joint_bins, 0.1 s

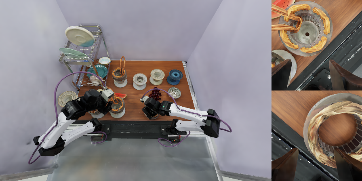R joints 63 63 40 -42 8 16, 116 -114 94, 31 31 -90, 71 -71 0, 56. L joints -45 38 62 -69 0 1, 113 190 254, 50 -50 -71, -71 -70 -1, 56. Camera -182 5 961, 50 0 -86, 1 -100 1

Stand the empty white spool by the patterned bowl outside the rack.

118 135 135 129 126 125 169 128 128 128 128 128 128 171
